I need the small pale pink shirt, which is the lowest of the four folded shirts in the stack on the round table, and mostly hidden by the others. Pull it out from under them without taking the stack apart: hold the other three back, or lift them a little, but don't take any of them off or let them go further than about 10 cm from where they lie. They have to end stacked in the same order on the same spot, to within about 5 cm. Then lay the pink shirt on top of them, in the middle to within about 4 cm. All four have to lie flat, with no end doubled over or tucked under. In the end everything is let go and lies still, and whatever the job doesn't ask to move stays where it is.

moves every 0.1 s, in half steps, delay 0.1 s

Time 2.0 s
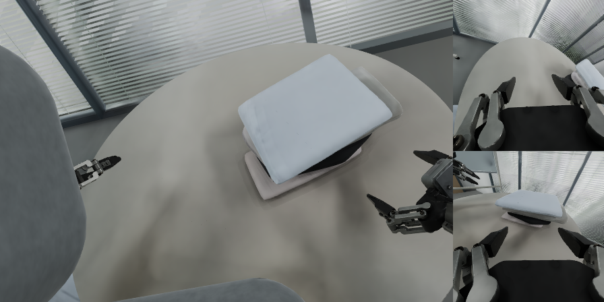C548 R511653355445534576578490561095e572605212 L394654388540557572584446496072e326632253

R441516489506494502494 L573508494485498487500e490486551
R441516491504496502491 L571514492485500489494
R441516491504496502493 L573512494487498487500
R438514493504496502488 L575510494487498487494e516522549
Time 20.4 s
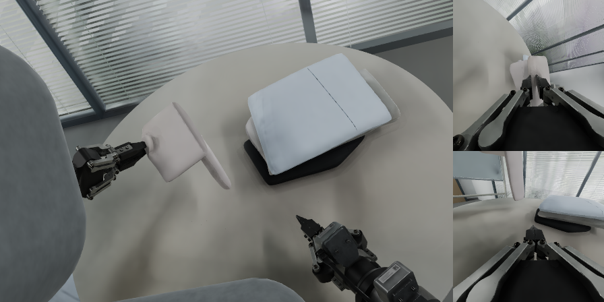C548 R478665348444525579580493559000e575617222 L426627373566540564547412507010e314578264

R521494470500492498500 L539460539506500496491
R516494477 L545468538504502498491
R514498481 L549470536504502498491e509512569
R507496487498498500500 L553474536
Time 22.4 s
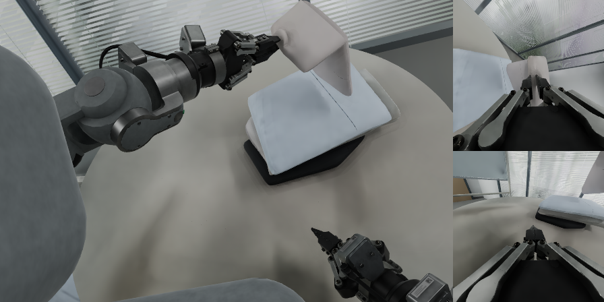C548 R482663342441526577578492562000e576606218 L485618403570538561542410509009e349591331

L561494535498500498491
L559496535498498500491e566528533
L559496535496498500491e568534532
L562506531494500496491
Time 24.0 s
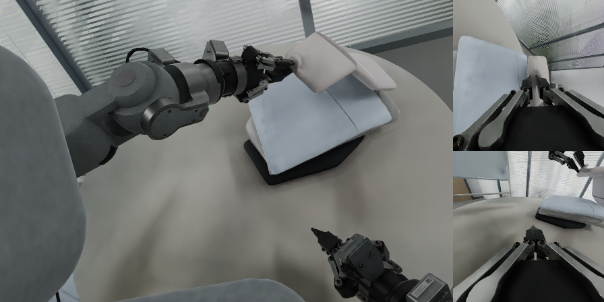C548 R482663342441526577578492562000e576606218 L485636406564554555551417522009e354602333

L443532481497500512491
L445538480497500514491
L449540482497500514491
L471524488497500508491
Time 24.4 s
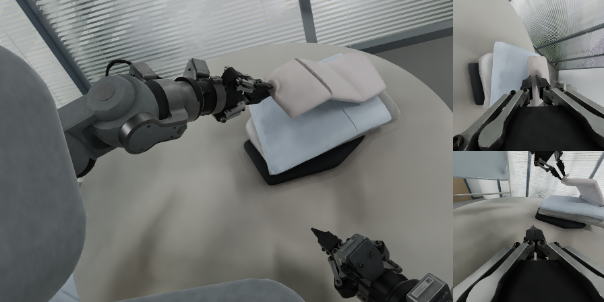C548 R482663342441526577578492562000e576606218 L473643402559561553558422524010e347600329

L475522492498500506491
L473524490497500508491
L471528490497500508491
L479520492498500506491
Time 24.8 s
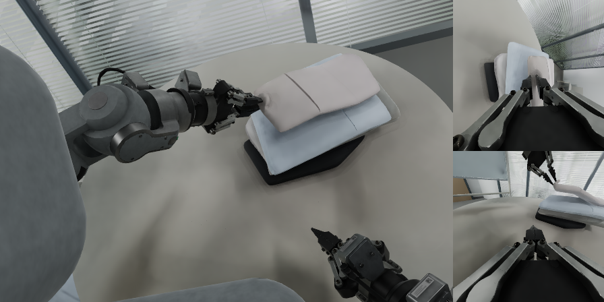C548 R482663342441526577578492562000e576606218 L468647399557564552561425526010e344600326

L480516494
L482516495500500504491
L486516495500500506491e494486498
L488514495e496486500
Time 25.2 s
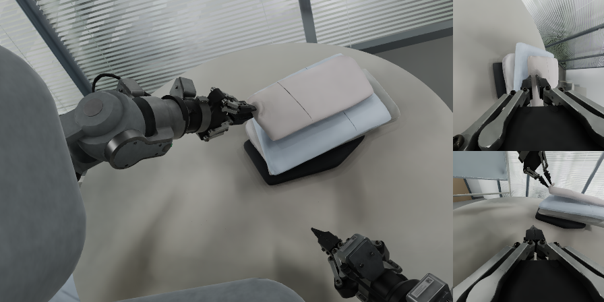C548 R482663342441526577578492562000e576606218 L464650398554567551564428526010e342599324

L488508497
L486510497498500504491
L490508497
L494504500
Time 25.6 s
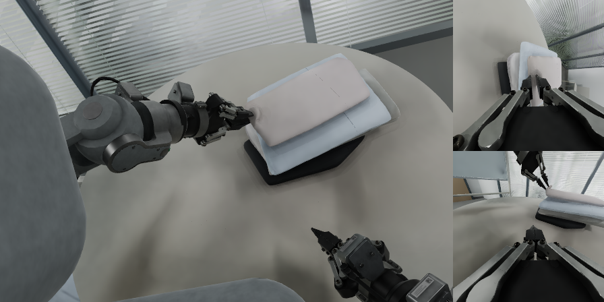C548 R482663342441526577578492562000e576606218 L463651397554568550565429527010e341598324

L496504502
L496502502
L496502502
L498502502
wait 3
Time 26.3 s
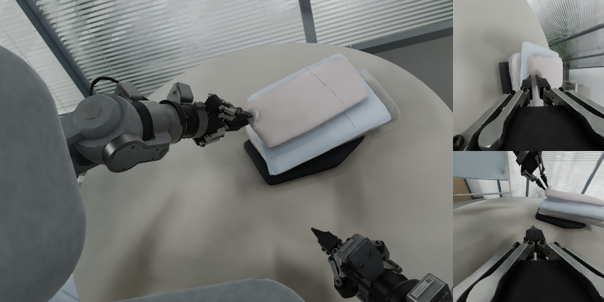C548 R482663342441526577578492562000e576606218 L462652397553568550565429527010e341598324

hold
L500500500500500500521
L500500500500500500521
L500500500500500500517
L500500500500500500505
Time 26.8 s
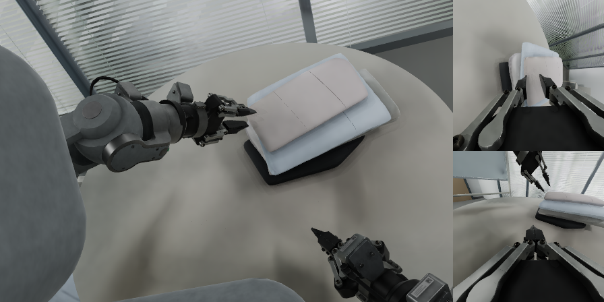C548 R482663342441526577578492562000e576606218 L462652397553568550565429527029e341597324

hold
hold
hold
L494500498
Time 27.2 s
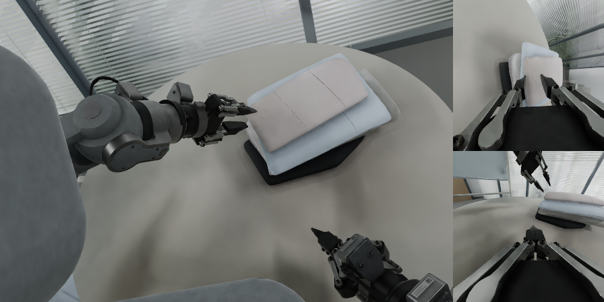C548 R482663342441526577578492562000e576606218 L462652397553568550565429527029e341597324

L488498495
L475492490
L465486485
L459466487504500498500
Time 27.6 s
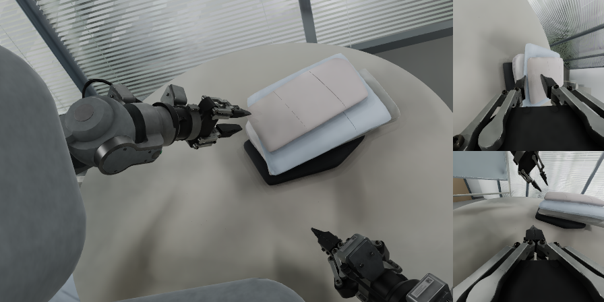C548 R482663342441526577578492562000e576606218 L457651396553568550565429527029e337596320

L459450485508500499500
L459430483512500499500
L459420481512502499500
L465424483512502497500
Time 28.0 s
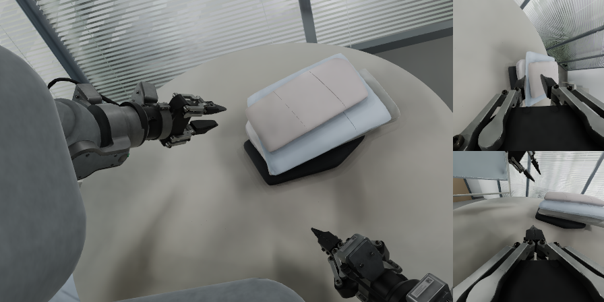C548 R482663342441526577578492562000e576606218 L448639393553565555565427523029e330593312

L469432487512500499500
L485462489506500498500
L498484496
hold
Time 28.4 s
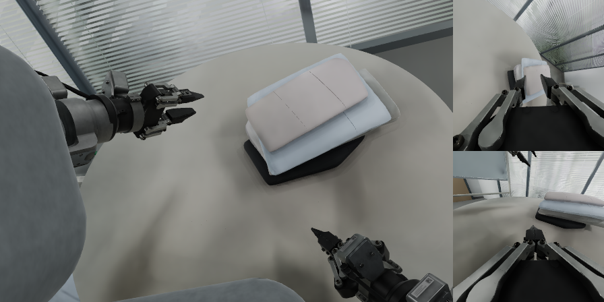C548 R482663342441526577578492562000e576606218 L444631392553561558564426519029e326590306

hold
hold
hold
hold
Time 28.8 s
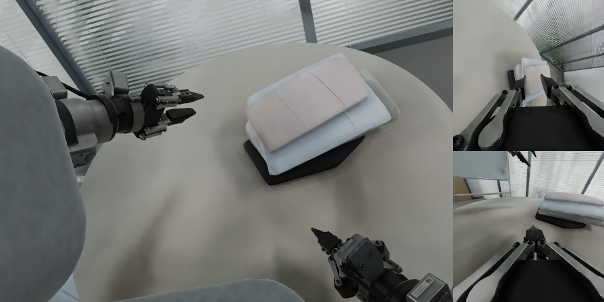C548 R482663342441526577578492562000e576606218 L444631392554561558564426519029e326590306

hold
hold
hold
hold
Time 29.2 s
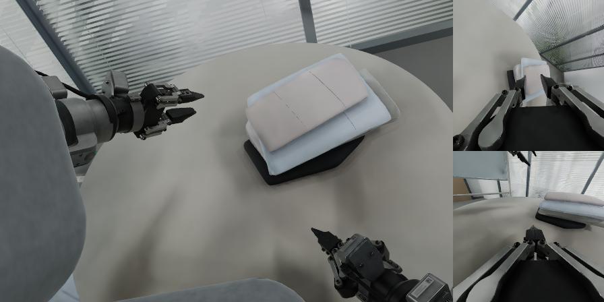C548 R482663342441526577578492562000e576606218 L444630392554561558564426519029e326590306

hold
hold
hold
hold
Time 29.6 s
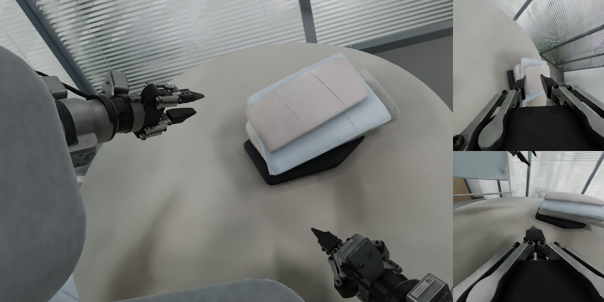C548 R482663342441526577578492562000e576606218 L444630392554561558564426519029e326590306

done
